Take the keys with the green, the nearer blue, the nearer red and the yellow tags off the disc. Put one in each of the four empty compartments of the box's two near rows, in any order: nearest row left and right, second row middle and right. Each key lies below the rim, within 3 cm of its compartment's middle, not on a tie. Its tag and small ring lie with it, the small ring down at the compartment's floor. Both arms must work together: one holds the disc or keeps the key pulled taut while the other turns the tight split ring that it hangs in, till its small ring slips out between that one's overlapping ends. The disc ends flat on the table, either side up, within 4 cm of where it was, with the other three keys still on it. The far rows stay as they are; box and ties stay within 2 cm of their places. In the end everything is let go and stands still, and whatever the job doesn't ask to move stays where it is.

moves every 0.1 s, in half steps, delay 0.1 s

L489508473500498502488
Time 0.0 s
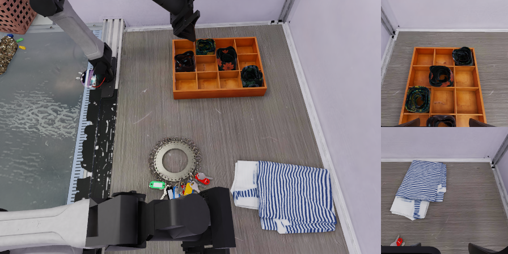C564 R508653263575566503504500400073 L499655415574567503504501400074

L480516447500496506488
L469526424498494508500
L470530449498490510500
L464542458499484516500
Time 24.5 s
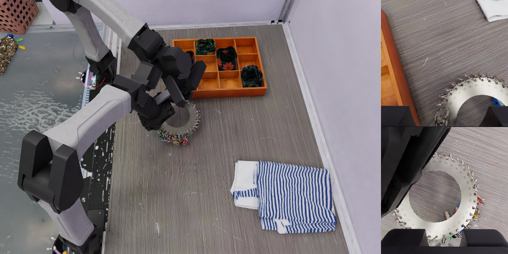C564 R468689344536592515542499409011 L491691369553583481464502407029

R502512500
R500512500
R500512498
R500512498
R500512498
R500512498
R500512498
R500512498
R500510498
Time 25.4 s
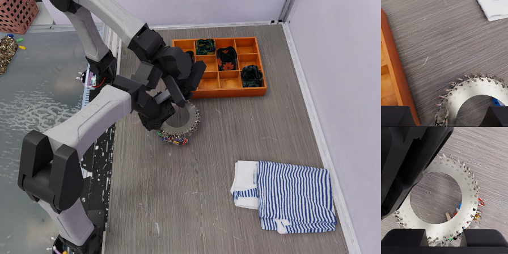C564 R468689344537592516542499409011 L490691369553583481464502407029

R500506498
hold
hold
hold
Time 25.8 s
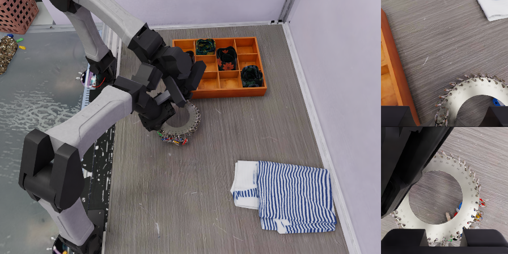C564 R468690344536592516543499410011 L490691369553583481464502407029

R498504500
R496506502
R498506502
R498504502
R496504500
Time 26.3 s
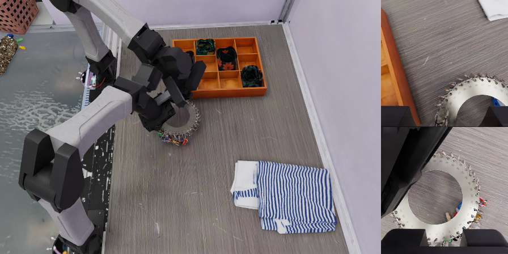C564 R468690344536592516543499410011 L490691369553583481464502407029

R496504500
R496504500
R496504500
R496502500
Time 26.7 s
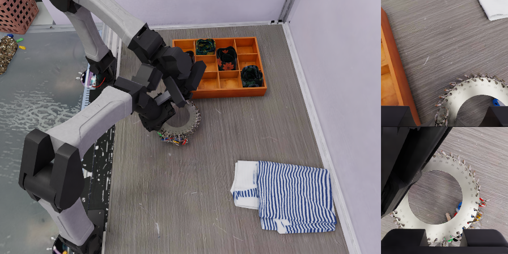C564 R468691344536592516543499410011 L490691370553583482464503407029

R496502500
R496502500
R496502500
R496502500
R496502500
hold
hold
R500502498498500500488
R500502498498500500488
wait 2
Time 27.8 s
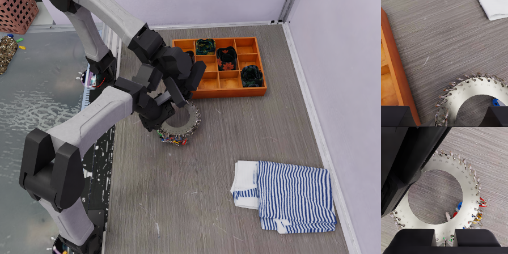C564 R468691344536592516543499410001 L490691370553583482464503407029

hold
hold
hold
R500500498505502486499
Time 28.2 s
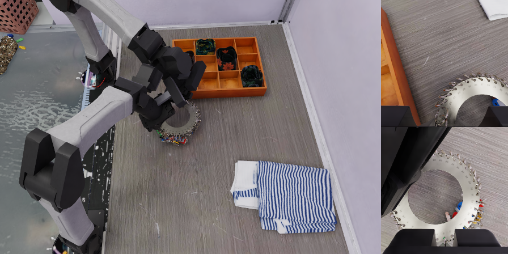C564 R468691344536592516543499410001 L490691370553583482464503407029

R500500498513502473499
R500498498520502461499
R500484502524500455499 L502498500
R506478508528502451499 L506496500
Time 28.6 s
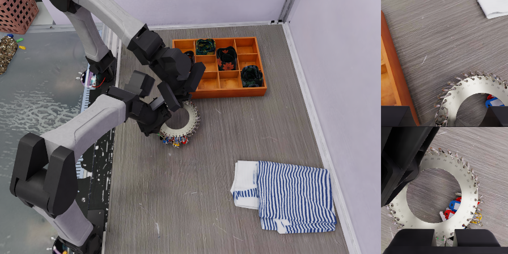C564 R467694343547586518543496410001 L489691369552583481462502407029

R511478513530502449499 L506496502
R511476513530502449499 L508496504
R511476513530502449499 L508496504
R511474513530500449499 L508496504
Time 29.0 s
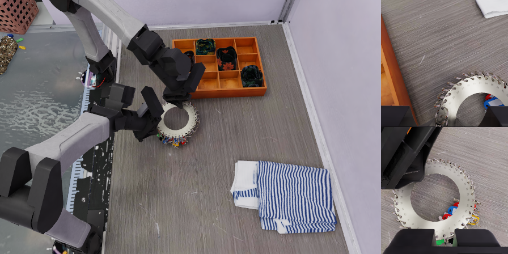C564 R467695342566570527542496409001 L489691368552583480462502408028

R511474513530500449499 L508496504
R513472513530500449499 L508496504
R513468515530500449499 L508496504
R511466515530500449499 L508496504
